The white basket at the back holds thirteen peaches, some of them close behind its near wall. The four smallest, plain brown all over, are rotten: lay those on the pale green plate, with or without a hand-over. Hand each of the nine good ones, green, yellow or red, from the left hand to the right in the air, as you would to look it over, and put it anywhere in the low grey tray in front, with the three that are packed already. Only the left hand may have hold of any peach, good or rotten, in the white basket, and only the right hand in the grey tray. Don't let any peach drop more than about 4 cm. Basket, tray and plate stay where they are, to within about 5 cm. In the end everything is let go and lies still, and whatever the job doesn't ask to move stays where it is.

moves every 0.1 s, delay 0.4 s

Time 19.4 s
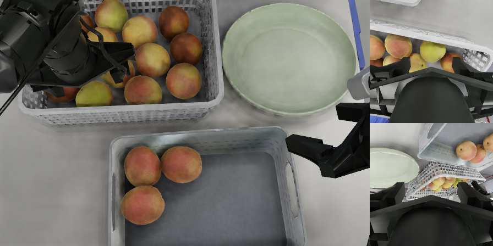C562 R536649323442566548424478439081 L458667350501597525403508477077

R496494494499498502500 L499491496
R498497497 L499497498
hold
hold
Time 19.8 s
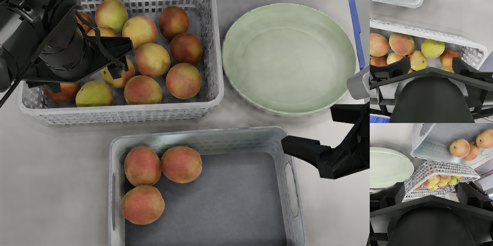C562 R533647321438564546427474437081 L458661348501596527403508477077

hold
L500509502497500501495
L500518504496500502495
L500530505493499504491
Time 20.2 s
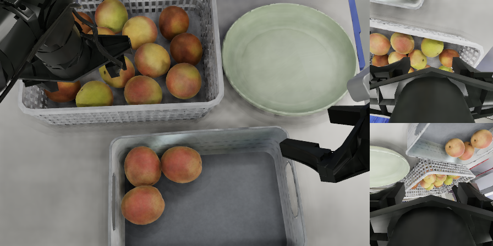C562 R533646320437563544428473436081 L458659348501596527403508477077

L500537505491499504493
L500535505491499504500
L499529502492499503500
L499523501493499503500
L498519499494499502500
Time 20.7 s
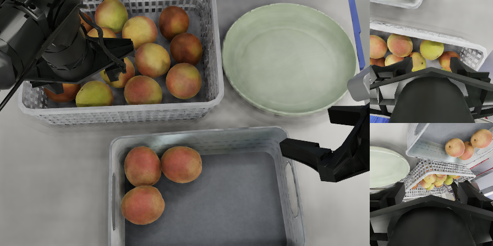C562 R533646320437563545428473436081 L458663348500597524403505476069

L498516499495499502500
L497512498496499502500
L497510498497499501500
L497510498
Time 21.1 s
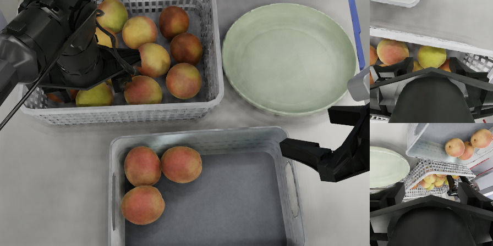C562 R533646320437563545428473436081 L459673350496599515403500476066

L497511499
L497512498
L497512498498499501495
L497511498498499501495
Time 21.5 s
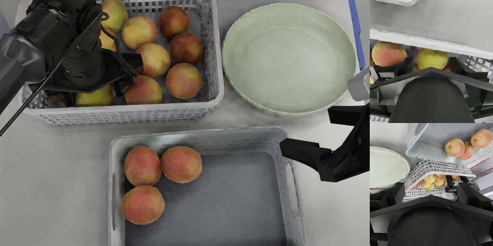C562 R533646320437563545428473436081 L459676350495599513403498475066

L497509498498499500491
L497507498498500500491
L497506498499500500491
L497506498499500500491
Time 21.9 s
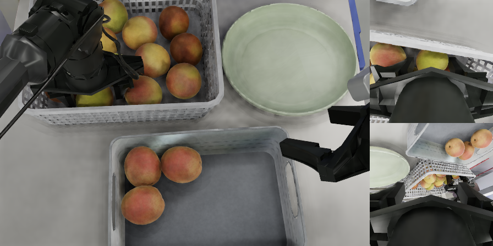C562 R533646320437563545428473436081 L459678350495599512403498475062

L497506498499499500491
L497504498499499500491
L498504498499500500491
L499503498498500500495
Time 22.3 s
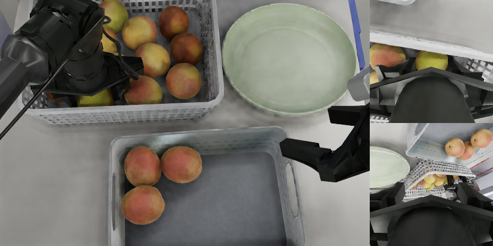C562 R533646320437563545428473436081 L458679350494599512403498475054

L499503498498500500495
L499503498498500500495
R497500501501498500500 L499494500500500500506
R494499502501497501500 L498485502502500500500
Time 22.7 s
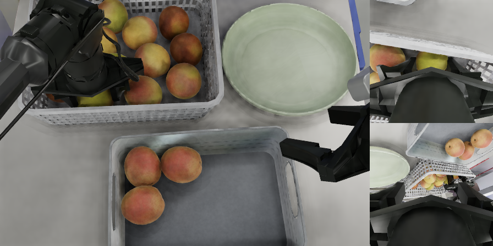C562 R533646320437563545428473436081 L458679350495599513403498475051

R490499504501495501500 L499471505505500498500
R486500505500493502500 L500458507509500496500
R484501504500492502500 L501451509511501495500
R482500504500491502500 L507444507512501491500
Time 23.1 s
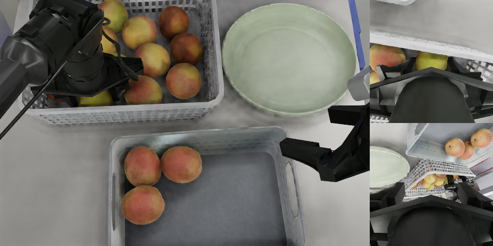C562 R533645320436563545428473436081 L458679350495599513403498475052

R480499504500490502500 L511443503512500488500
R479499504500489502500 L513444500511500486500
R477499505500488502500 L523450494508499483500
R474498505501486503500 L531457489505499479500
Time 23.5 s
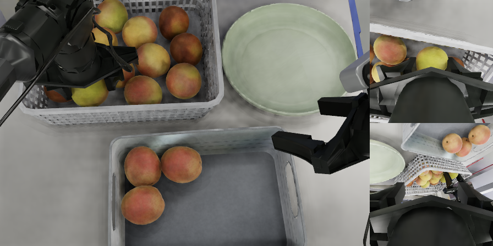C562 R529644322433561542432472432081 L457671351497598518403501475052

R480499502500489503500 L527468492504499483500
R479498502500489503500 L531476489501499482500
R476497502500487503500 L537480487499499479500
R472495503501485504500 L544482484498498476500
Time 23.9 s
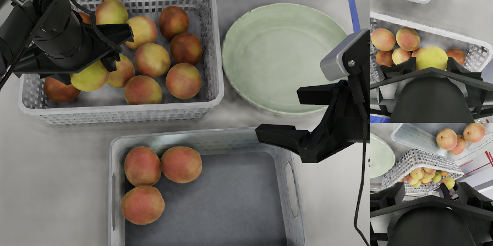C562 R523644325428560535440472425081 L461658350510596525405516474052

R471495502501484505500 L547481484498498473500
R474495501501485505500 L546481486498498473500
R477494500501486504500 L546481487499498472500
R481494497501489503500 L544481488500498471500
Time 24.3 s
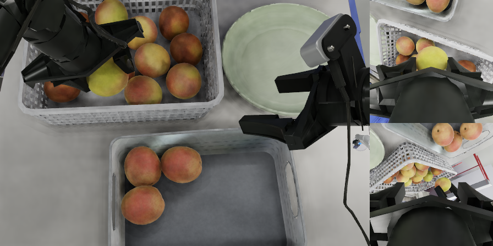C562 R517644328423558528449471419081 L469655345526594521410531470052

R484493495501491503500 L542480490500497471500
R489494493500493503500 L539479492500496471500
R492494492500495503500 L535478494500496472500
R494494491500496503500 L528478497501496477500
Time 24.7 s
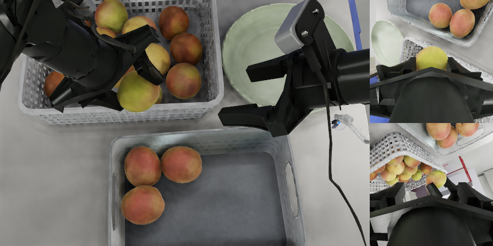C562 R511644331419556519460470413081 L479654339545588517419548465052

R495493491500496502500 L524478499501496479500
R495494491500496502500 L522477500501496480500
R495494491500496502500 L520478500501497481500
R496495492500497502500 L519478500501497482500
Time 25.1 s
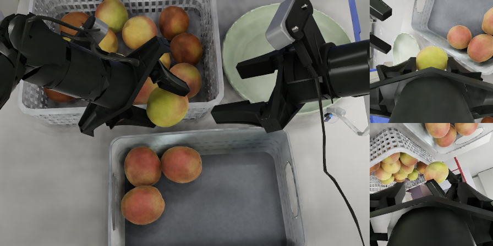C562 R508644332418555515464470411081 L490655334566573515436566461052

R497496495 L516478501501497485500
R499497497 L515478501501497485500
R500498498 L516478501500497485500
R500498498 L516478500500498484500
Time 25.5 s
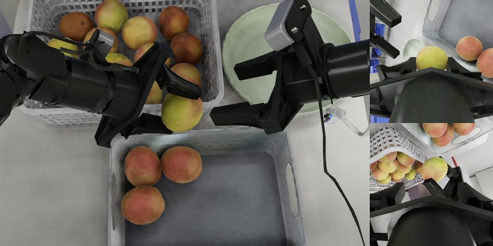C562 R507643331417554513467470411081 L495654332576563516447574459052

L514478501500498487500
L511479502501499490500
L509479502501499491500
L509480501500499492500
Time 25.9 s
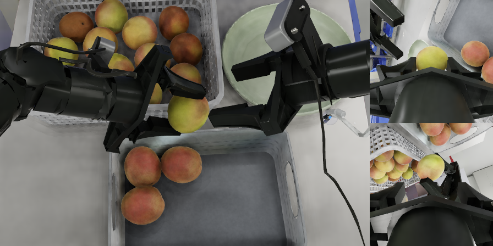C562 R507642330416553512468469410081 L496654332580558518453578458052

L509480501500499492500
L509479502500499492500
L508481501500500493500
L507485500501501495500
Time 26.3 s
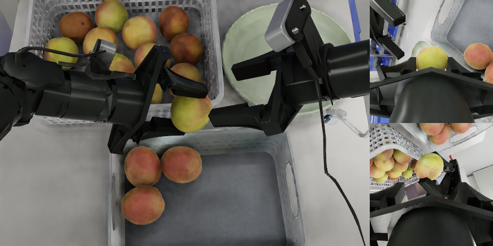C562 R507642330416553512468470410081 L497654332582554519457580458052

L505490498500501496500
L504495497
L503498498
L502499498
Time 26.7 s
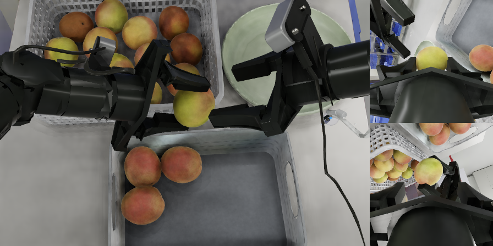C562 R507642330416553512468469410081 L498651333584550521462582457052

hold
hold
hold
hold
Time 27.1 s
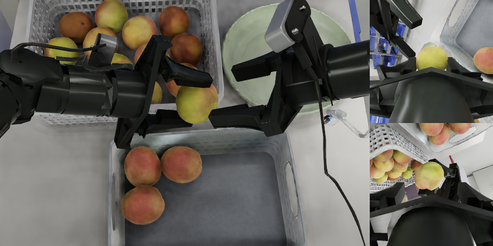C562 R507642330416553512468469410081 L499649332585548521464583457052

hold
R495505502
R490510503
R486514505
R486516507
R488516508
R490514508
R493511508
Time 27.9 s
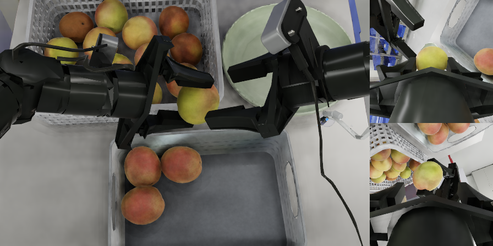C562 R505642329416552511469469410081 L500649332585548520464583457052

R494510507500502499495
R495509506500502499495
R494509506
R494509506
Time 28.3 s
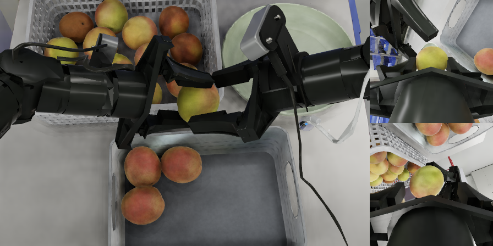C562 R500646330415552511469469410081 L500649332585548520464583457052

R496508505501501499495
R497507505501501499495
R499505505501501499491
R500505505501501498491
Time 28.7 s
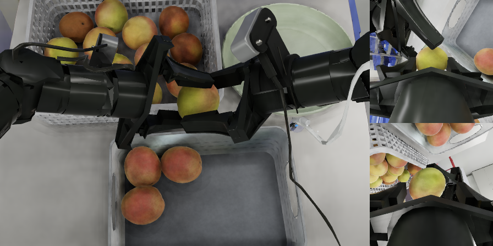C562 R498648330416552511469468410076 L500649332585548520464583457052

R501504504501500498491
R500504503501500499491
R500503502500500499491
R500503501500499499491
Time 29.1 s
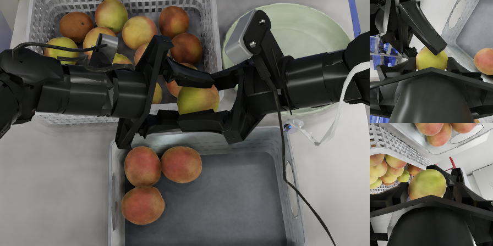C562 R497649331416552512468469411066 L500649332585548520464583457052

R500502501500499499491
R500502501500499499491
R500502500500499499491
R500502500500500499491
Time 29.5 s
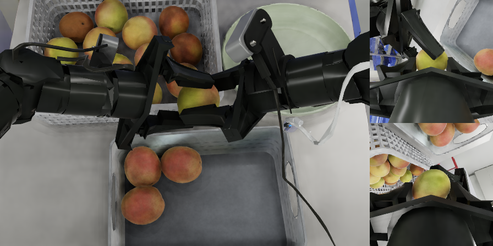C562 R497649331416553513467469411055 L500649332585548520464583457052

R500502500500500499495
R501502500500500500495
R501501500500500500495
R501502500500500500506
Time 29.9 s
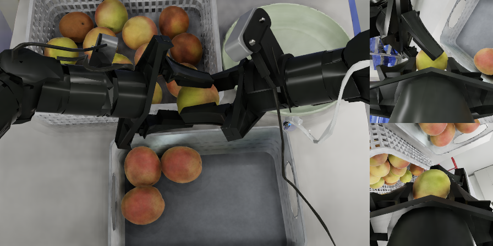C562 R497649332416553512467469411051 L500649332585548521464583457052

hold
L500500500500501500525
L499500500500500500525
R504498497499500499500 L491497498500500500514
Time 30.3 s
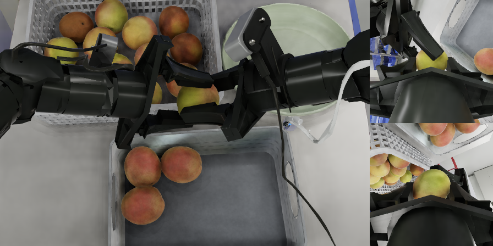C562 R497649332416553512467469411051 L500649332585548521464583457052

R508491495 L483494496
R506492489496501498500 L470490496499499502500
R502495485493502497500 L460488499498498503500
R498497483491502498500 L459492500497497504500
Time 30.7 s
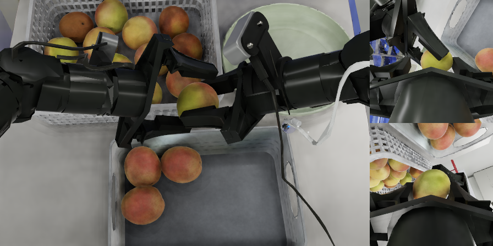C562 R497651331416554511468469411052 L500648332585548521464583457075

R494498480489503497500 L463500512495494508500
R491500476488503496500 L466505525493491512500
R493498481491503497500 L474508525493491511500
R493500481490503496500 L475513529492490512500
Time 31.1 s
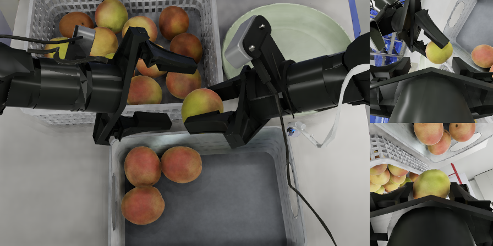C562 R499651329419557509466466412052 L492643331585548521464583457076

R492501480489503496500 L473517534491488513500
R494499484491503497500 L477516530492489511500
R493500482490503496500 L476518531492488512500
R491501479489503495500 L475520533492487514500
